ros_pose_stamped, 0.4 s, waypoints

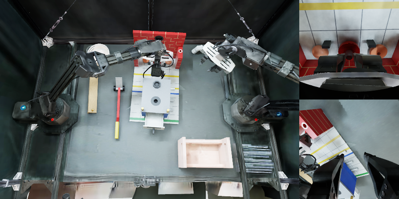R 171 -249 184, 16 20 -97, -60 -76 -25, 37. L 300 -39 31, 26 -1 -97, 8 100 1, 14. Camera -256 16 965, 33 -1 -95, -1 -100 1
right_pose: {position: {x: 0.1714, y: -0.2488, z: 0.1841}, orientation: {x: -0.937, y: 0.326, z: -0.045, w: 0.120}}
right_gripper: {position: 0.0375}
left_pose: {position: {x: 0.3001, y: -0.0389, z: 0.0311}, orientation: {x: 0.039, y: 0.991, z: 0.002, w: 0.129}}
left_gripper: {position: 0.0138}

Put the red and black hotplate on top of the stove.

right_pose: {position: {x: 0.1714, y: -0.2487, z: 0.1845}, orientation: {x: -0.937, y: 0.325, z: -0.046, w: 0.120}}
right_gripper: {position: 0.0628}
left_pose: {position: {x: 0.3013, y: -0.0406, z: 0.0646}, orientation: {x: 0.038, y: 0.990, z: -0.007, w: 0.137}}
left_gripper: {position: 0.0000}
